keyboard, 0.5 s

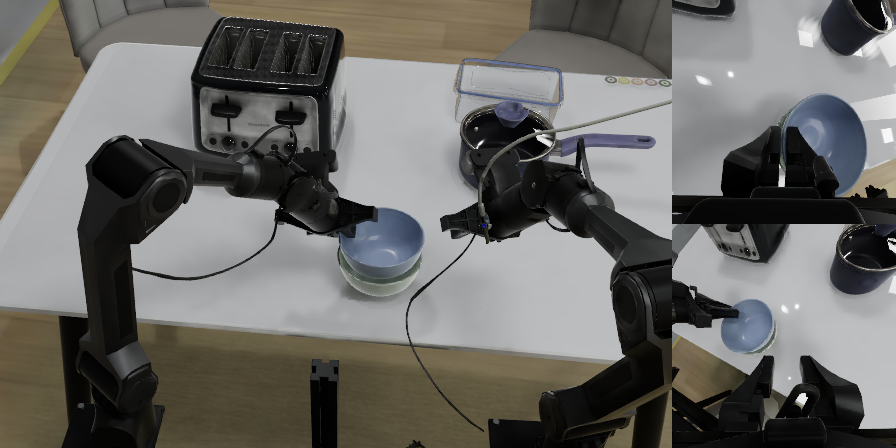R 197 861 917, -32 80 50, 93 17 31, 30. L 11 932 992, 37 81 45, 92 -28 -27, 4. Camera 1020, 0 68 73, 100 0 0

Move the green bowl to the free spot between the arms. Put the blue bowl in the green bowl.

L> f3 x4
